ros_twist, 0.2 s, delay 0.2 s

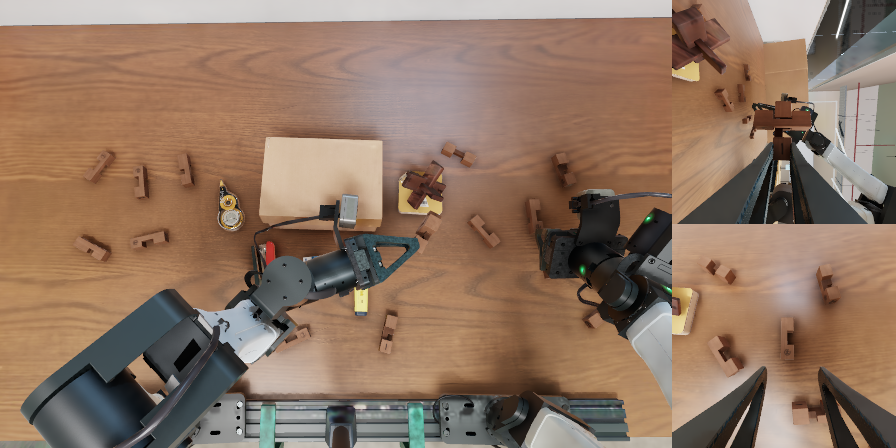R 287 -358 64, 57 0 -82, 1 -100 1, 53. L 249 -95 161, 32 -95 1, -4 0 100, 17. Camera 145 4 705, 25 1 -97, 0 -100 -1

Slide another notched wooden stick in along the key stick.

right_twist: {linear: {x: -0.003, y: 0.001, z: -0.002}, angular: {x: 0.00, y: 0.01, z: 0.00}}
right_gripper: {position: 0.052}
left_twist: {linear: {x: 0.000, y: 0.000, z: 0.000}, angular: {x: 0.00, y: 0.00, z: 0.00}}
left_gripper: {position: 0.000}
